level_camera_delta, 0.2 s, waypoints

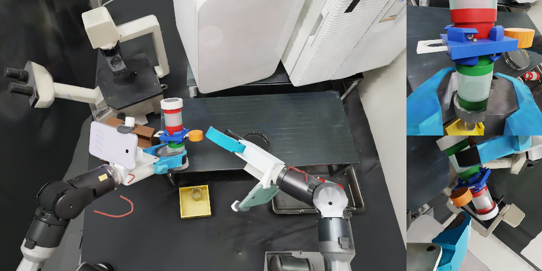R 40 631 277, -73 35 59, -58 -77 -26, 76. L -74 679 248, 63 55 55, 77 -48 -41, 33. Camera 910, 0 92 40, 100 0 0

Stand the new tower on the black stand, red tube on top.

R507489508505503500501 L497497548543493502467
